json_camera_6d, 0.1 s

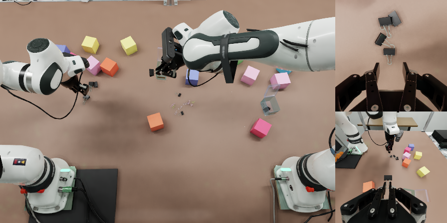R -33 -163 913, -63 31 71, -6 -94 35, 15. L -405 -90 1054, 3 35 94, 94 31 -14, 46. Camera 1036, -1 -35 -94
{"right": {"position": [-0.033, -0.163, 0.913], "rotation": [-0.774, -0.177, -0.607, -0.059, -0.935, 0.348], "gripper": 0.015}, "left": {"position": [-0.405, -0.090, 1.054], "rotation": [0.337, -0.884, 0.323, 0.941, 0.307, -0.143], "gripper": 0.046}}

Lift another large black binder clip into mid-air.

{"right": {"position": [-0.033, -0.164, 0.913], "rotation": [-0.774, -0.177, -0.608, -0.058, -0.936, 0.347], "gripper": 0.000}, "left": {"position": [-0.407, -0.093, 1.060], "rotation": [0.357, -0.875, 0.327, 0.934, 0.331, -0.134], "gripper": 0.046}}
